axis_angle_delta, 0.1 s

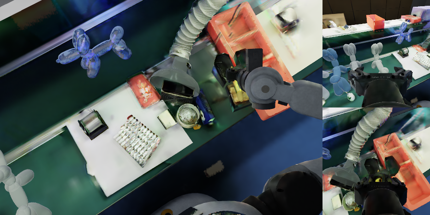R 382 -425 221, 47 -27 -84, -50 -87 -1, 33. L 303 463 297, 75 -30 -59, -38 -93 0, 102. Camera 108 46 1233, 28 -18 -94, -55 -84 0

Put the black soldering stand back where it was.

right position: -0.1 1.8 -0.2; rotation: -0.39 0.04 0.92 1.0; gripper: 0.0
